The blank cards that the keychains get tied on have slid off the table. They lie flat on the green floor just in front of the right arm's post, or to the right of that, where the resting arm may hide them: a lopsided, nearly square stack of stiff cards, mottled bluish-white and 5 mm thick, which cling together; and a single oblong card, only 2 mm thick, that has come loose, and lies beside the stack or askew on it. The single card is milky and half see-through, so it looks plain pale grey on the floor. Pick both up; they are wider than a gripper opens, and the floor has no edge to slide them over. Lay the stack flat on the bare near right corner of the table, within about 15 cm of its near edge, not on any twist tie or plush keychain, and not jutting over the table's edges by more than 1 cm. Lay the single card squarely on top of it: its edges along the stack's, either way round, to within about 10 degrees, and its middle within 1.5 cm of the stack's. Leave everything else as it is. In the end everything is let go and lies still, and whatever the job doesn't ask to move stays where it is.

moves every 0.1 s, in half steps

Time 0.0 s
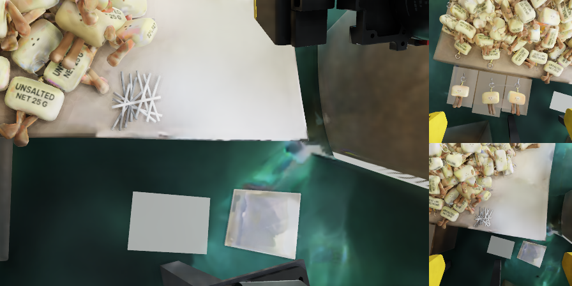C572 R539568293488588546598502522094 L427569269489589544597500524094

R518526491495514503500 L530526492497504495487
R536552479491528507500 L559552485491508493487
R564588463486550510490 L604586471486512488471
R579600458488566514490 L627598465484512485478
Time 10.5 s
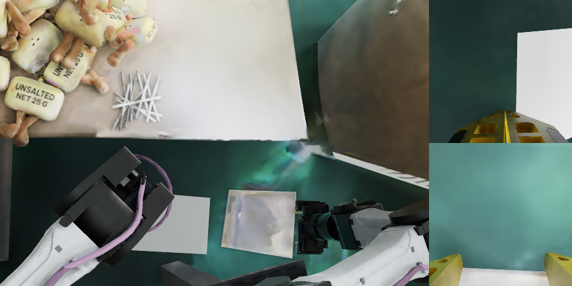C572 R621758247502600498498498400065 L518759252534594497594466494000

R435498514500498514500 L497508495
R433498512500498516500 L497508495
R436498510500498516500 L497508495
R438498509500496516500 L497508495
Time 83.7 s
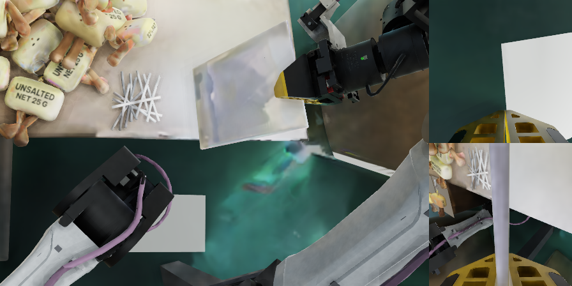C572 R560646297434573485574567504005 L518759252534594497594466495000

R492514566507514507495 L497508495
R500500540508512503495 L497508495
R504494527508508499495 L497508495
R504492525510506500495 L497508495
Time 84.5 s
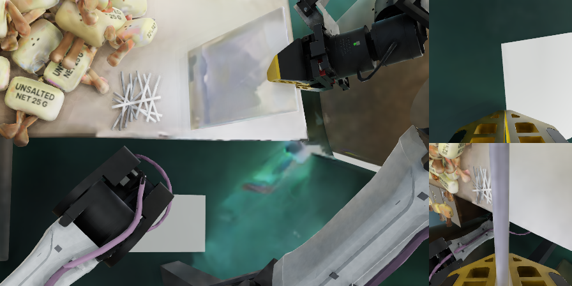C572 R559648302431571488572570500005 L518759252534594497594466495000

R504498513507502497495 L497508495
R503498509507500497495 L497508495
R503498507 L497508495
R502496502 L497508495
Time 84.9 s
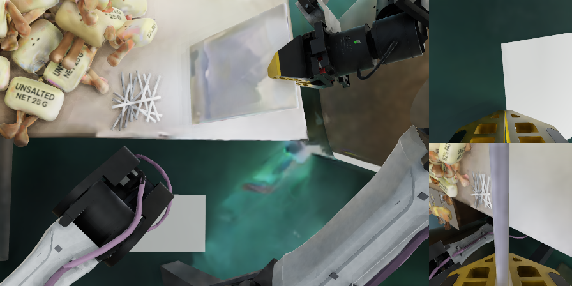C572 R560648304431572490572569501005 L518759252534594497594466495000

R500496500 L497508495
R500494500 L497508495
R500494498 L497508495
R500494498 L497508495
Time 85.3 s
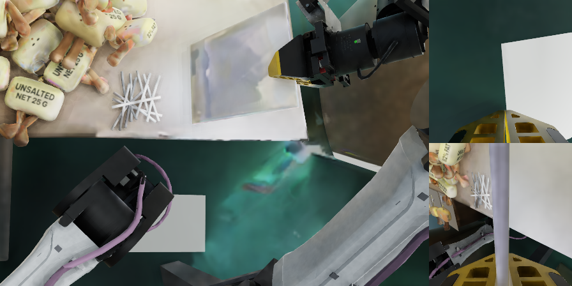C572 R560648304431572491572569502005 L518759252534594497594466495000

R500496498 L497508495
L497508495
R499500496 L497508495
R499502496 L497508495
R499502496 L497508495
L497508495
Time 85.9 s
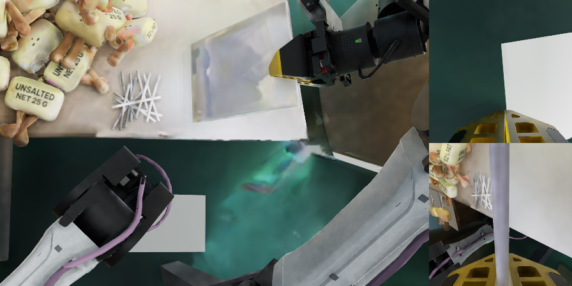C572 R560648304432572491573569502005 L518759252534594497594466495000

L497508495
L497508495
L497508495
R500512500498500502495 L497508495
R500524498 L497508495
R502530500497500504495 L497508495
R502538500 L497508495
R502540498 L497508495
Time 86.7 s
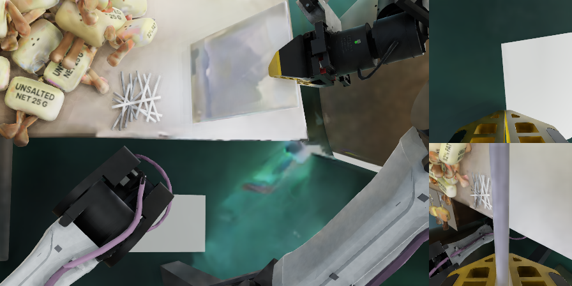C572 R560648304432572491572569503005 L518759252534594497594466495000

R502540498 L497508495
R502532500497502504514 L497508495
R500528500497502504512 L497508495
R500526498497502504510 L497508495
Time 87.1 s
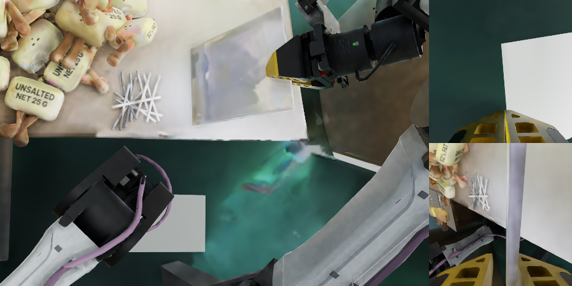C572 R560650304431572492572569503016 L518759252534594497594466495000

R500526498 L497508495
R500528498 L497508495
R500524498 L497508495
R506524499497498504515 L497508495
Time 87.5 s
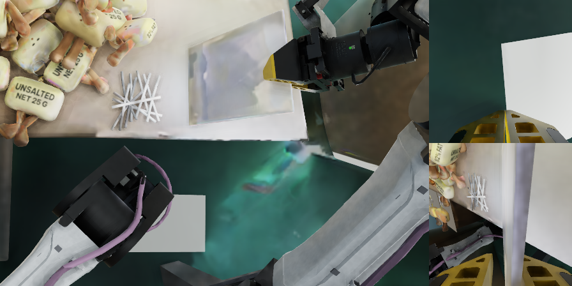C572 R560653303430571491571571502020 L518759252534594497594466495000

R514520500497496504515 L497508495
R532532503502496502512 L497508495
R540542500504494501505 L497508495
R545552497502494500500 L497508495
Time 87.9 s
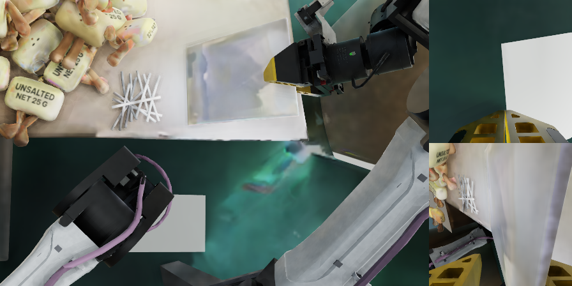C572 R563658304429569492569572503035 L518759252534594497594466495000

R547558497502494498500 L497508495
R543558498501494496500 L497508495
R537556496501494496500 L497508495
R531546497501494496500 L497508495
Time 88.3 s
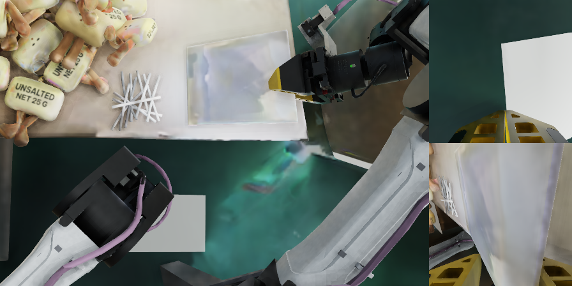C572 R570669305427568493568573504035 L518759252534594497594466495000

R527538496501494494500 L497508495
R525524496501494494500 L497508495
R525514496501494494500 L497508495
R531508497499494496500 L497508495
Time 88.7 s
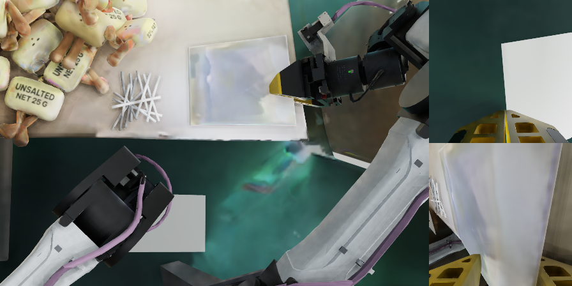C572 R571673304427568493568573505035 L518759252534594497594466495000

R533502495497496495500 L497508495
R537500494495496495500 L497508495
R539498494494498497500 L497508495
R535480493495496493500 L497508495
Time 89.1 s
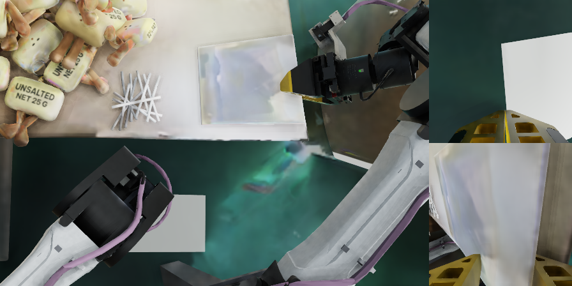C572 R578674307428570495569572507035 L518759252534594497594466495000

R530464490493496491500 L497508495
R508428485493496481500 L497508495
R498392488495496469500 L497508495
R501398496499496469500 L497508495
